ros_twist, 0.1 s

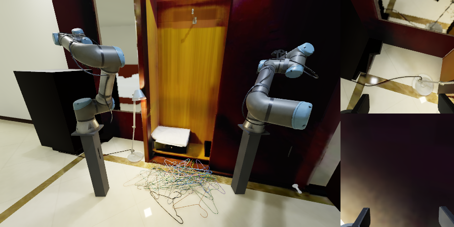R 146 -706 1072, 86 14 -48, 12 -99 -8, 88. L 380 710 1082, 49 0 -87, 1 -100 0, 88. Camera -946 46 1149, 93 -3 -35, -3 -100 1

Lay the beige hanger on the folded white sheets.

right_twist: {linear: {x: -0.059, y: 0.128, z: -0.014}, angular: {x: 0.01, y: -0.52, z: 0.06}}
right_gripper: {position: 0.088}
left_twist: {linear: {x: 0.000, y: 0.000, z: 0.000}, angular: {x: 0.00, y: 0.00, z: 0.00}}
left_gripper: {position: 0.088}
